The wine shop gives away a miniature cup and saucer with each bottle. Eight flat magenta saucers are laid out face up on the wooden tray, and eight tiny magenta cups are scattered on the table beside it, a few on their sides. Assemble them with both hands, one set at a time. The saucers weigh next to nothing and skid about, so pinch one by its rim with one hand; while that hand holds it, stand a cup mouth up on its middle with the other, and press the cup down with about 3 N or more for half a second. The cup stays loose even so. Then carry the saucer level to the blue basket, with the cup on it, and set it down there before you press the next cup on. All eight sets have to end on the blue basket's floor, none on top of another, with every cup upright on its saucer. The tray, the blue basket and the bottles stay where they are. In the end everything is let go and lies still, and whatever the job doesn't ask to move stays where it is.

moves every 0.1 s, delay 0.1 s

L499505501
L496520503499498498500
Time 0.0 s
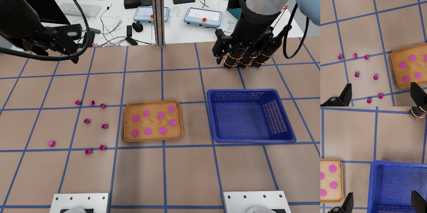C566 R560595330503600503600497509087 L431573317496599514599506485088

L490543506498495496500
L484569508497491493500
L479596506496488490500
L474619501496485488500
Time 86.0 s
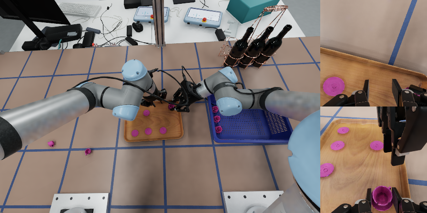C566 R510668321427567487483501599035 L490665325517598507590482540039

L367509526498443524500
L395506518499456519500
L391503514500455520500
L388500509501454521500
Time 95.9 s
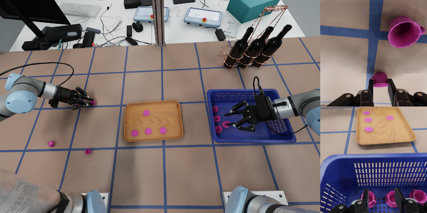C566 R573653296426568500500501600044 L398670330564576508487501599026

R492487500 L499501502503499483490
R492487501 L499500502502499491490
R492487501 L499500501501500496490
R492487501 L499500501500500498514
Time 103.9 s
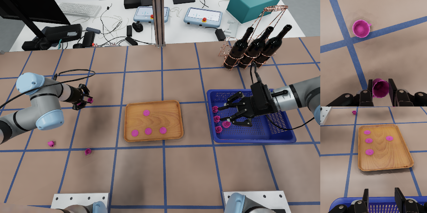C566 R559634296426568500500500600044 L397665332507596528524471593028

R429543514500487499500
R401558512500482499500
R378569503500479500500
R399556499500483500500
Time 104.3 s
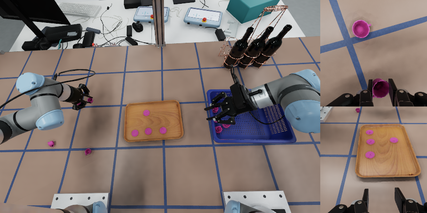C566 R544643299427568493491501600044 L397665332507596528524471593028

R391559486500483500500
R392558475500483501500
R395556468500484501500
R412547468500487501500
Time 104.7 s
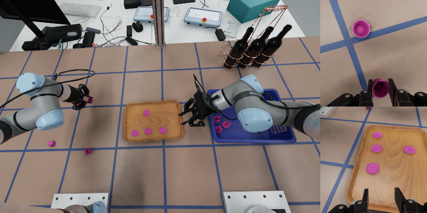C566 R518658297429568482476501597044 L397665332507596528524471593028

R439532475500491501500
R463519484500494500500
R481510492500497500500
R491505496
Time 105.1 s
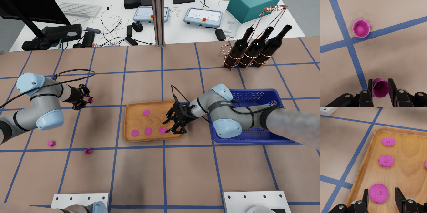C566 R502667291430567476468501595044 L397665332507596528524471593028

R496502499
R498501500
hold
hold
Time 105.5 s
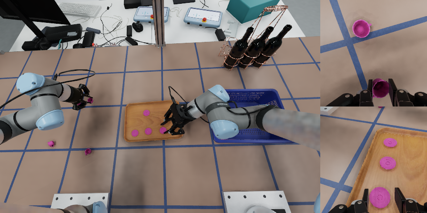C566 R499668290431568475467501594044 L397665332507596528524471593027

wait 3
L509500499500502500490
L533499497500508500490
L569498492500517500490
L610495483500528500490
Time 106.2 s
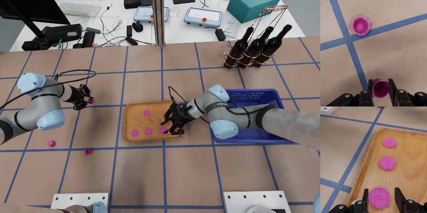C566 R499668290431568475467501594044 L400665332508596528526471592027

L646494470500538500490
L623495472500532500490
L639494457501538500490
L602495464501528500490
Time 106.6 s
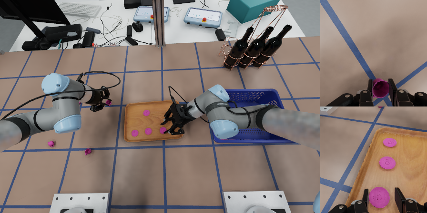C566 R499668290431568475467501594044 L428664327515596524548472583027

L620494447501534500490
L631494430500539500490
L607495440500532500490
L612495427500535500490
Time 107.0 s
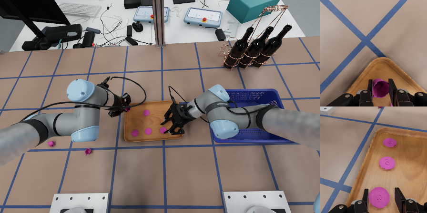C566 R499668290431568475467501594044 L457663315521596520569471566027

L604495421500535500490
L579496436500527500490
L570496437500525499490
L552497450500519499490
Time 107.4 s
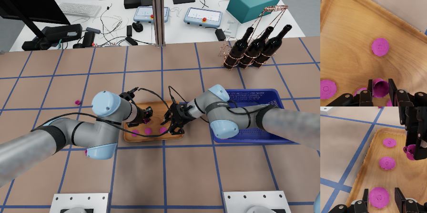C566 R499668290431568475467501594044 L482662298525596513585471545027

L536497465500513499490
L522498478501509500490
L512498488501505500490
L506499494
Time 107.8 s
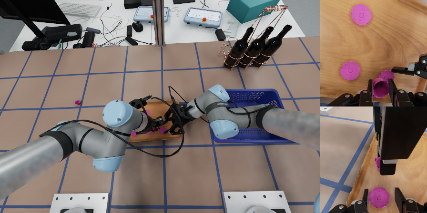C566 R499668290431568475467501594044 L492662289527596510589471534027

L503499498
L502499499
hold
hold
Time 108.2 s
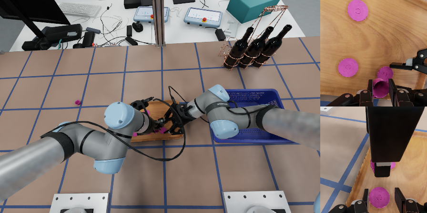C566 R499668290431568475467501594044 L493662288527596510590471532027

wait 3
R498505498 L502503501
R495510496 L505506502
R494512495 L506508503
R495513495 L509511504
R497511497 L511512505
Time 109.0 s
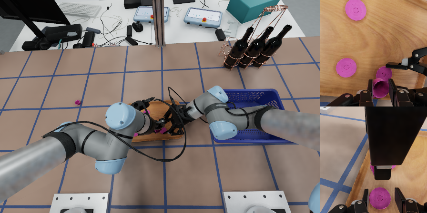C566 R499669290431568475467500594044 L493662288527596510590471532027

R498508498 L513514505
R499505499 L514515505
R499503499 L514515505
L515515505
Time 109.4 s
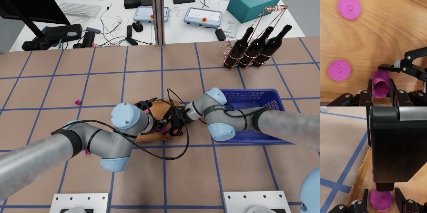C566 R498671289431568475467500594044 L496665289527596510590471532027

L512514504
L509512503
R500500500500500500482 L505511502
R501500500500500500482 L503509502
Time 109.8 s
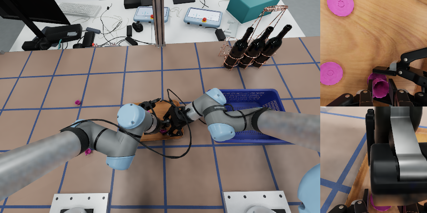C566 R498672289431568475467501594044 L499669290527596510590471532027

R500500500500500500482 L502507501
L501506501
R500500500500500500489 L501505501
R500500500500500500491 L500504501
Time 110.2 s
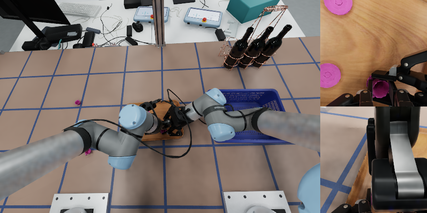C566 R498672289431568475467501594035 L500670290527596510590471532027

R500500500500500500491 L500504501
R500500500500500500491 L500503500
L500503500
L500503500
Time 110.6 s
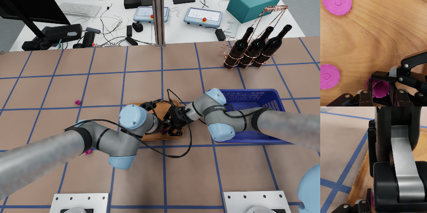C566 R498672289431568475467501594035 L500671290528596511590470532027

L500503499
L500503499
L500502499
L500502499
L500500499
L500497499
L500497499
L500497499
L500498500499500500514
L500498501500500500506
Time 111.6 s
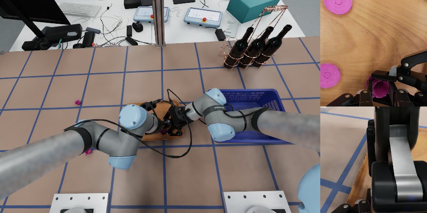C566 R498672289431567475467501594035 L500671290527596510590471532027

L499495500500500500506
L498492500500500500506
L497491500
L495490499
